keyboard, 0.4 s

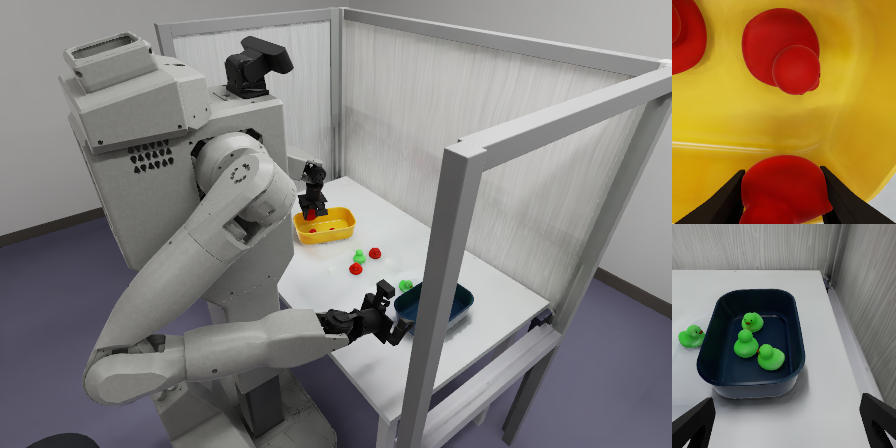R 161 780 729, 77 34 54, 58 -2 -81, 89. L -103 893 1361, -14 99 8, -90 -9 -43, 44. Camera 966, 0 56 83, 100 0 0

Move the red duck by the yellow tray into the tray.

L> a4 f39 w2 x37
